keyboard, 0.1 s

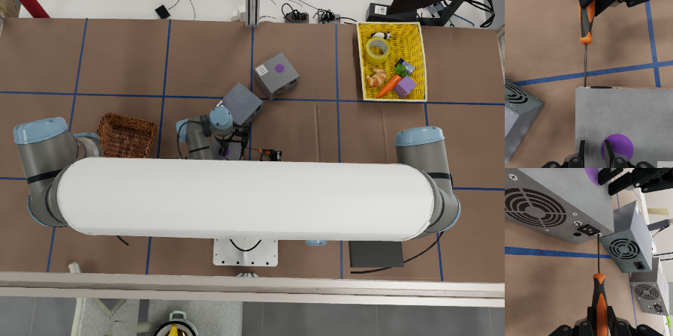R 98 1556 463, -15 63 77, 11 -76 64, 23. L -95 1528 492, 0 100 0, -17 0 -98, 27. Camera 1627, 1 97 25, 100 -1 0

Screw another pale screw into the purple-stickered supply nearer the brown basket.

R> r2 k4 j1 x23 L> a1 r1
